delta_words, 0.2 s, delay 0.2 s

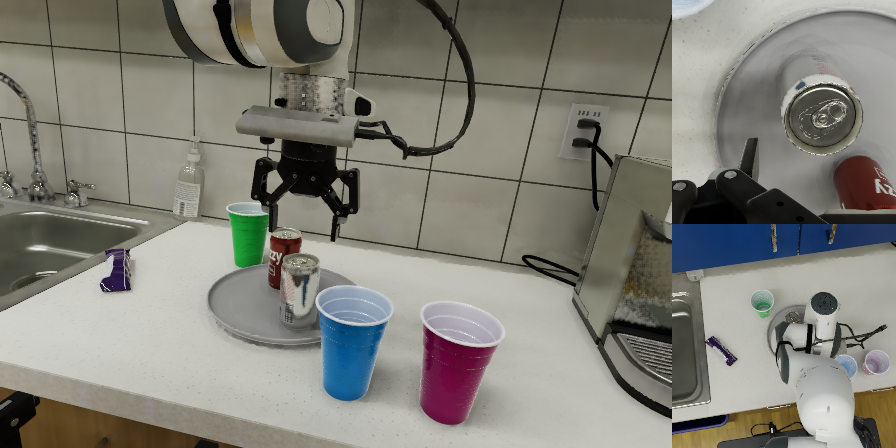R -30 188 534, 0 100 1, -98 0 19, 88. Camera 333, 3 30 96, 100 -9 0

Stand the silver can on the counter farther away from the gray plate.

R left 1 down 23 near 6 tipaway 0 open 1
